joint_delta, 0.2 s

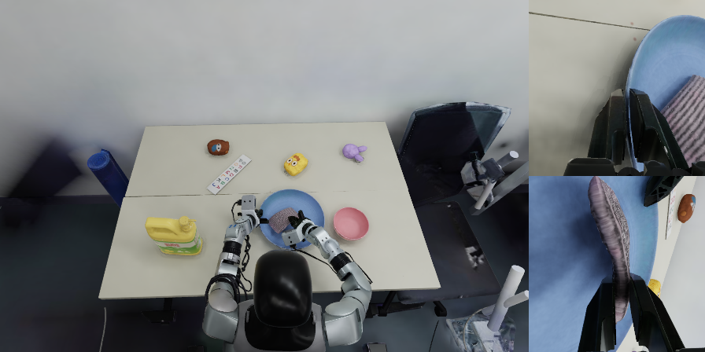R joints -49 -33 40 19 -44 -6 32, 389 -47 57, 62 49 -62, 51 36 78, 10. L joints -54 9 0 40 -33 42 2, 430 70 31, 69 -33 -64, -11 -93 36, 4. Camera -103 40 1098, 55 2 -84, 5 -100 1

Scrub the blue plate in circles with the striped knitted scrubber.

R465511497582513462473490 L491504498509497516490496
